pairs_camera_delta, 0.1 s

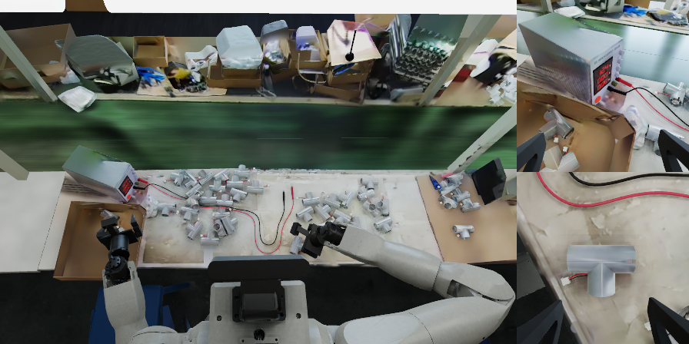R 189 281 1261, -30 35 89, 38 -81 45, 68. L -496 178 1152, -29 -61 74, 95 -27 15, 89. Camera 1322, 2 -48 -88

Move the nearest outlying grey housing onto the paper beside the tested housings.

R: position x=+2 y=+8 z=+11 rotation rx=+0.1 ry=+0.3 rz=+0.5 grip=-14 | L: position x=-1 y=+3 z=+1 rotation rx=-0.3 ry=+0.1 rz=+0.2 grip=-1
